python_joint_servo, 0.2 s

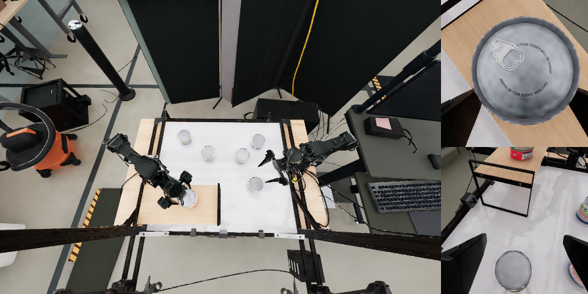R joints 21 45 47 -38 0 1, -91 -207 240, -28 77 -58, 94 34 0, 79. L joints -34 86 87 -66 0 1, -199 178 230, -24 -34 -91, -81 59 -1, 79. Camera -305 -3 1023, 41 1 -91, 2 -100 -1
right.servo_j([0.360, 0.777, 0.823, -0.663, 0.009, 0.011])
right.gripper.move(0.079)
left.servo_j([-0.601, 1.506, 1.524, -1.160, 0.005, 0.020])
left.gripper.move(0.079)

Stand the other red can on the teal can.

right.gripper.move(0.080)
left.servo_j([-0.600, 1.446, 1.506, -1.199, 0.007, 0.015])
left.gripper.move(0.080)
